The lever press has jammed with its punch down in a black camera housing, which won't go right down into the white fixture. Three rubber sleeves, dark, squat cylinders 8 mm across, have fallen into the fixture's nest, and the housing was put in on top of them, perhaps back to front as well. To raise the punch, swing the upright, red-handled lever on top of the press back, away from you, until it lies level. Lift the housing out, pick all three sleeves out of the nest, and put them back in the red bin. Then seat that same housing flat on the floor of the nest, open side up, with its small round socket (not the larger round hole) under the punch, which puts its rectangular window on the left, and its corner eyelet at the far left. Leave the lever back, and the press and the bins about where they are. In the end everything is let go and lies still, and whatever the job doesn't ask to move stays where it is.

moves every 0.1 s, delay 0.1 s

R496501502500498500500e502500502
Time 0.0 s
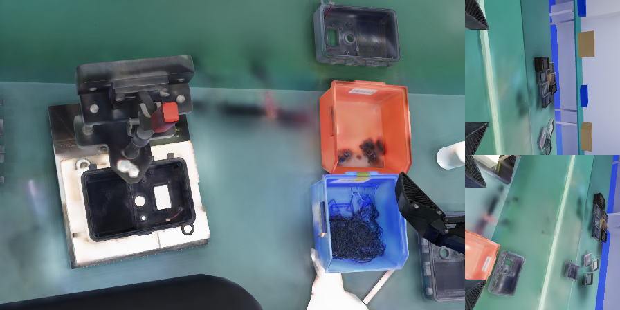C570 R606656288466557574591500542108e589623164 L438658332508527596600501491108e430649186

R483503508499494498500e509500506
R466505515498488496500e519499513
R447507519498482495500e528498520
R434510517497477493500e534496527
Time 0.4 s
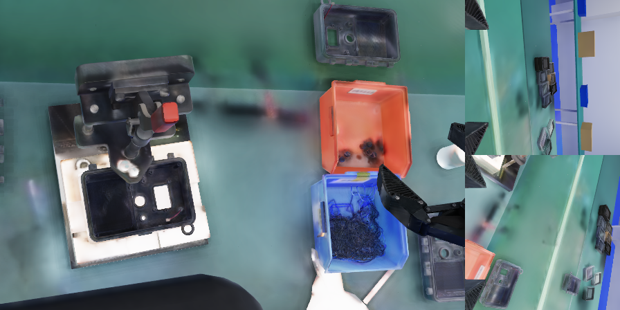C570 R595658293458561567584497555108e595622169 L438658332508527596600501491108e430649186

R424514510496474492500e538494533
R418516501496471490500e540490539
R418520487495469488500e540486543
R424523473495468487500e538482546
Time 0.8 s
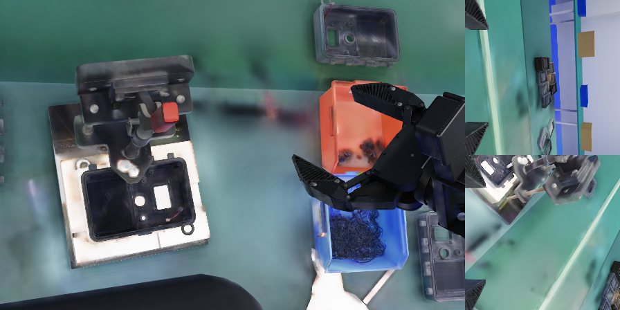C570 R564666295446572543556492583108e611618182 L438658332508527596600501491108e430649186

R435526460495468486500e535478547
R448528450495469486500e530474547
R462527444495471486500e526472546
R477525442495474486500e521471544
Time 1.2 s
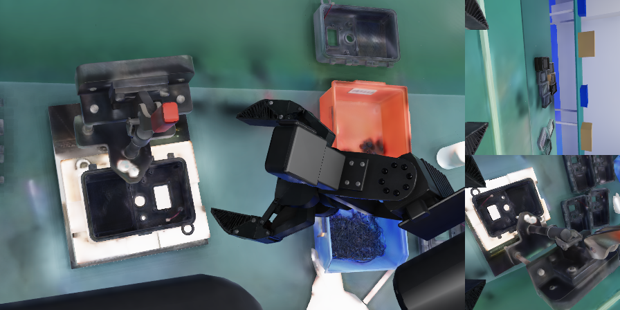C570 R543677278450585515515492599108e624609200 L438658332508527596600501491108e430649186

R490521445495477487500e516472539
R500517450496480489500e511474534
R505513459497484491500e508477527
R506510468497488493500e504483521
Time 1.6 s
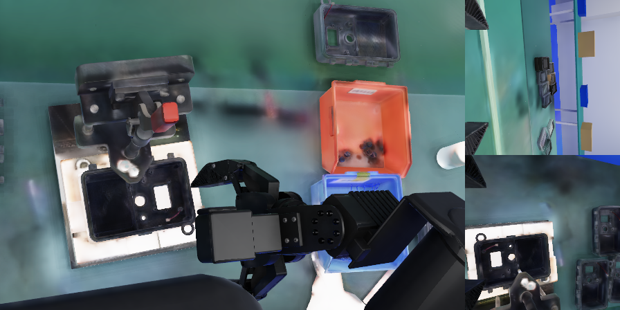C570 R541684259462593497486497599108e630599212 L438658332508527596600501491108e430649186

R505505480498493495500e502491513
R502501493499497498500e501496506
hold
hold
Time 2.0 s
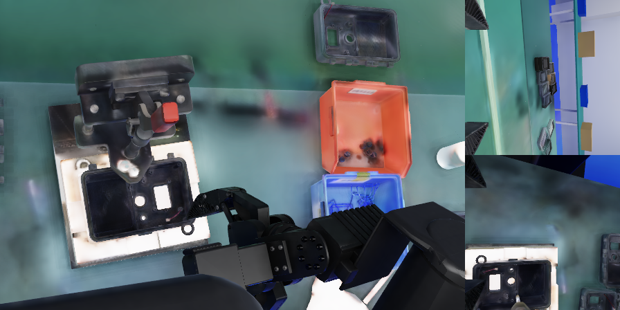C570 R541685254466594493480500598108e631596217 L438658332508527596600501491108e430649186

hold
hold
L506495498501503500500e496498498
L525483491503512501500e484493492
L552469478504525501500e468486486
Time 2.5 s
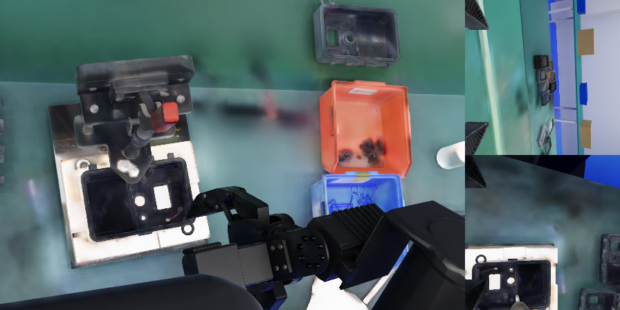C570 R542685254466594493479500598108e631596217 L441657331512526596599501487108e427647185

L577460459505536501500e456477482
L593456437504543501500e449470481
L601460415502547501500e448464485
L597463398500548500500e451462490
